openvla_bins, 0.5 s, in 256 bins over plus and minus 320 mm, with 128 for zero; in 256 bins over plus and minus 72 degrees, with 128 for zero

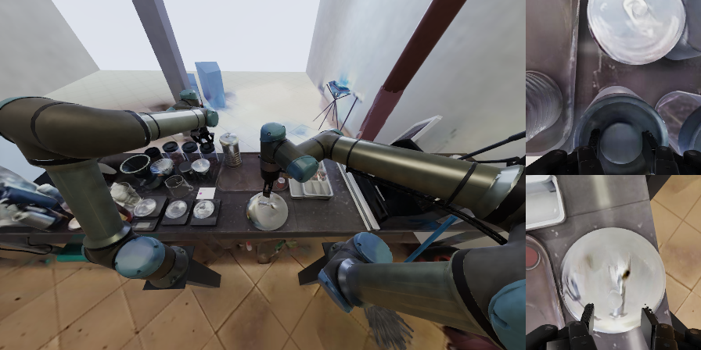R 26 72 664, -1 65 76, -22 74 -63, 49. L -362 -188 944, -2 64 77, -100 1 -3, 44. Camera 755, 2 -64 -77

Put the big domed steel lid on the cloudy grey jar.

128 141 145 128 128 128 141 128 123 122 128 128 128 171
